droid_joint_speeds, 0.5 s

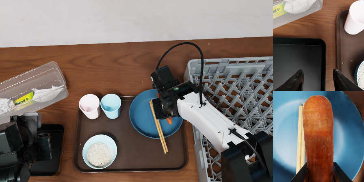R joints 25 102 75 -46 5 13, 364 -107 102, 30 4 -95, 17 -99 2, 24. L joints 11 49 43 -44 8 7, 252 281 184, 66 2 -75, 3 -100 0, 34. Camera 2 -7 879, 50 0 -87, -4 -100 -2

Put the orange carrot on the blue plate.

[-0.01, 0.04, -0.07, 0.11, 0.00, -0.02, 0.77, 0.00, 0.00, 0.00, 0.01, 0.00, 0.01, 0.62]
